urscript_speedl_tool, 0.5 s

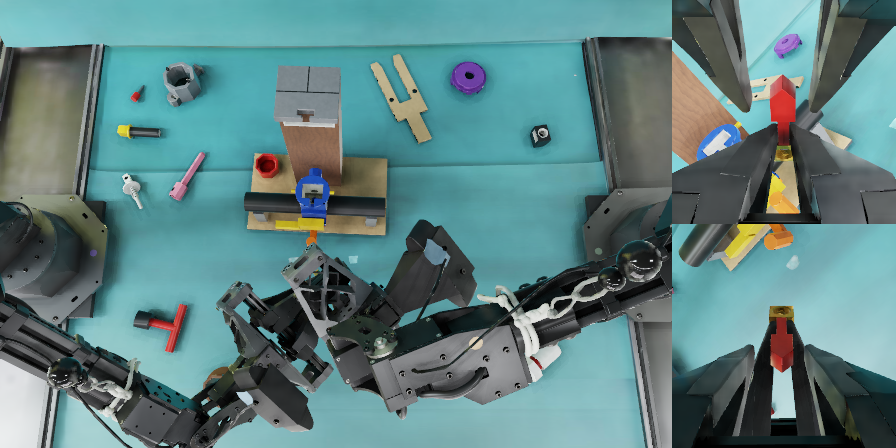R -21 584 82, -26 86 43, 61 49 -62, 26. L -34 613 90, 64 13 76, 62 49 -61, 5. Camera 784, -2 96 26, 100 2 0

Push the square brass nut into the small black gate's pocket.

speedl(in_tool([-0.001, -0.002, -0.002, 0.00, 0.00, 0.00]), a=5) # right
rq_move(160) # right
speedl(in_tool([0.000, 0.000, 0.000, 0.00, 0.00, 0.00]), a=5) # left
rq_move(255) # left
